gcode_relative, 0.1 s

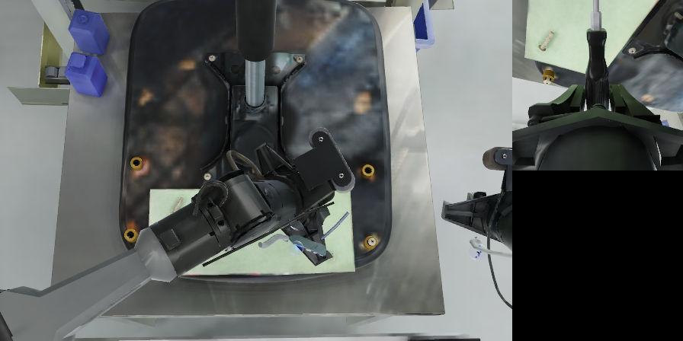R 225 -322 127, 48 -6 -87, 12 99 0, 23. L 227 -75 150, 26 -44 -86, 90 43 5, 25. Camera 27 3 919, 30 0 -95, -2 -100 0

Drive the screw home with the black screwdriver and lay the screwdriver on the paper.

T1 G91 G1 X0.0 Y0.0 Z0.0 A0.0 B0.0 C0.0 S23.6
T2 G91 G1 X-0.7 Y-6.2 Z8.3 A-3.4 B-1.9 C0.0 S0.0
